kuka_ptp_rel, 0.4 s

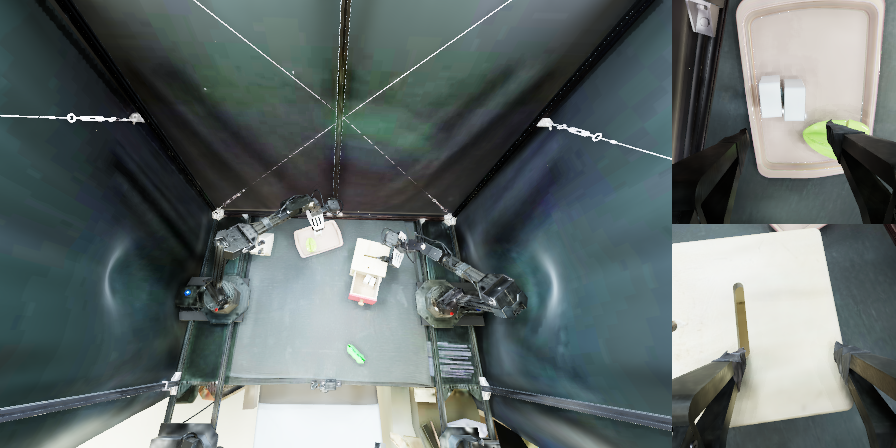R joints -54 -20 54 57 28 -79, 203 -206 121, 22 66 -72, 95 -31 1, 60. L joints 42 28 -17 -3 70 23, 335 82 110, 6 -16 -99, -95 -33 0, 55. Camera -218 15 1241, 44 -2 -90, 2 -100 3

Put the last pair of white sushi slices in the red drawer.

R: PTP_REL {A1 0.06, A2 0.06, A3 -0.06, A4 -0.05, A5 -0.01, A6 0.05}
L: PTP_REL {A1 0.02, A2 -0.20, A3 0.39, A4 -0.01, A5 -0.21, A6 0.02}
L: GRIP(55.3)
